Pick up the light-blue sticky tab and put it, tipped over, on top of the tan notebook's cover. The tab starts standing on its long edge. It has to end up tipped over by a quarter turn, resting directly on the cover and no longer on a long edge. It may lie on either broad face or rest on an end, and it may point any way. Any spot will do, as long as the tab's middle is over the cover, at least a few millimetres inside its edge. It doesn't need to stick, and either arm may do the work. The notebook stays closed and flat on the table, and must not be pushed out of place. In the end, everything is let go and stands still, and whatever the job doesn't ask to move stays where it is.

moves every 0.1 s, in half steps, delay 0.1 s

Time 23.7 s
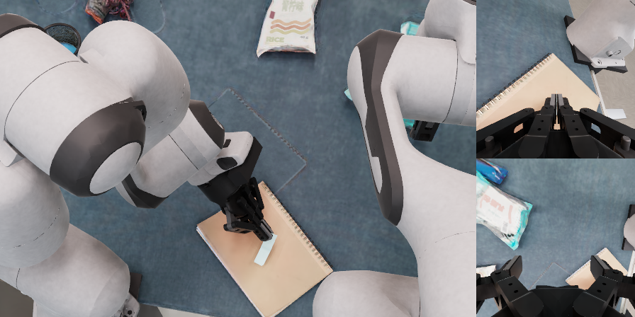C569 R569764370501600500488500401085e552681253 L514825337557563447472455415005e453677332

L498500500500500500540
L500498500498500500540
L500496500498500500540
L502496500498500500540
L502496500498500500540
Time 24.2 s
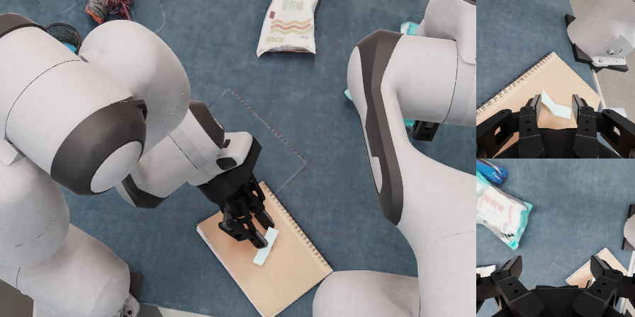C569 R569764370501600500488500401085e552681253 L513825337557564448472455415044e453677333

L502496500498500500536
L500496498498500500528
L500496498498500500519
L500496498498500500510
hold
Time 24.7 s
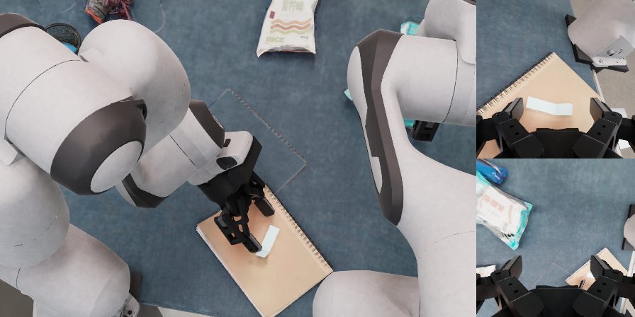C569 R569764370501600500488500401085e552681253 L514825338557564448472455415084e453677333

hold
hold
hold
hold
hold
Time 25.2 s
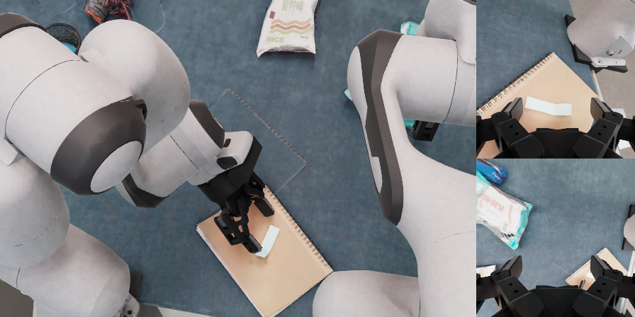C569 R569764370501600500488500401085e552681253 L514825337557563447472454415085e453677332

hold
hold
L490468510
L479436520
L474396525
L468370526
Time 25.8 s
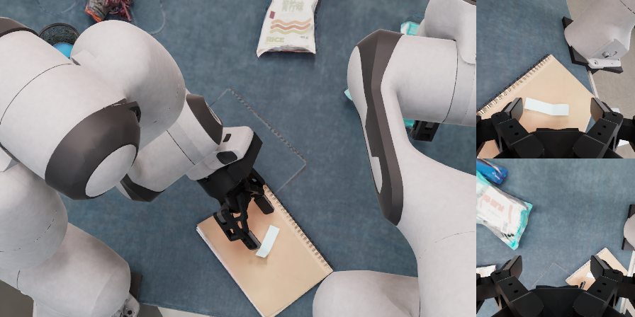C569 R569764370501600500488500401085e552681253 L513821339556563445471453417085e450676329

L472396513506496499500
L478434502506496499500
L482470489
L485492486
L490500490
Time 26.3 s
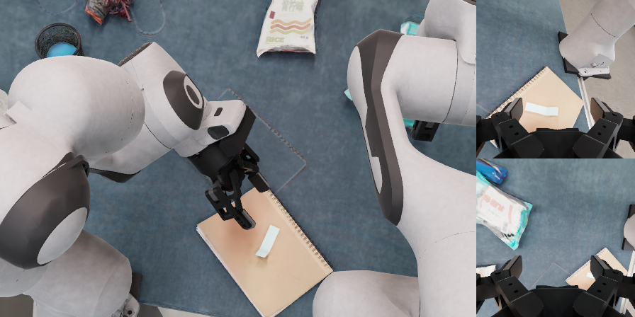C569 R569764370501600500488500401085e552681253 L510806342557564447472455415085e440672312

L495502493
L497500494
hold
hold
hold
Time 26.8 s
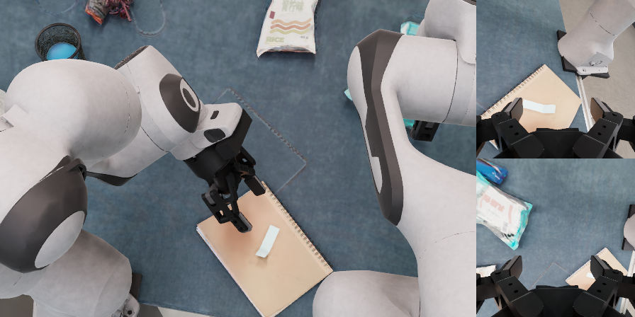C569 R569764370501600500488500401085e552681253 L509807341557563447473454416085e439672311

hold
hold
hold
hold
hold
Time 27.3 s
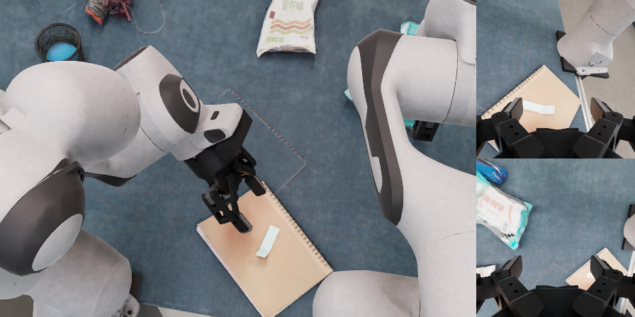C569 R569764370501600500488500401085e552681253 L509806341557563447472454416085e439672310

hold
hold
hold
hold
hold
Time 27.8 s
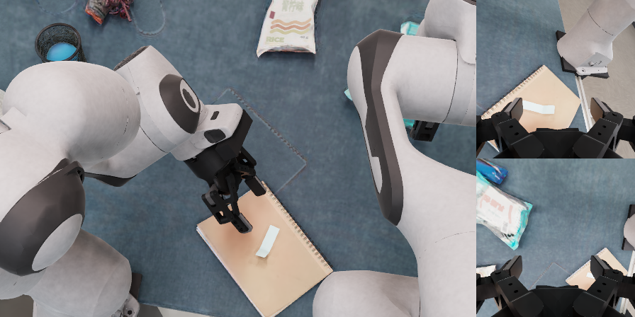C569 R569764370501600500488500401085e552681253 L509806341557563447472454416085e439672310

hold
hold
hold
hold
hold
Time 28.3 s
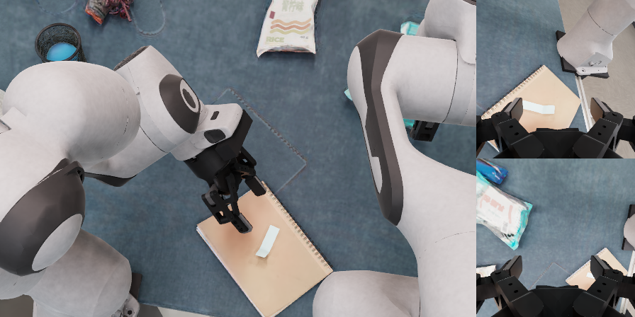C569 R569764370501600500488500401085e552681253 L509806341557563447472454416085e439672310

hold
hold
hold
hold
hold
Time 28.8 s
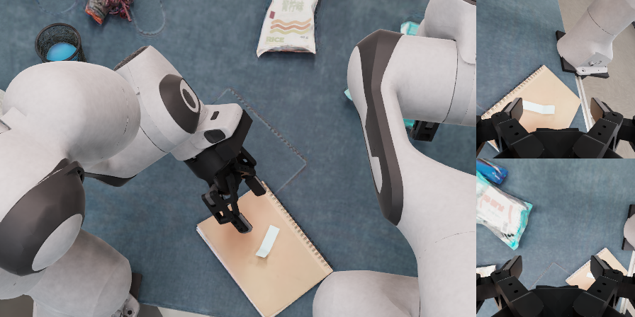C569 R569764370501600500488500401085e552681253 L509806341557563447472454416085e439672310

done
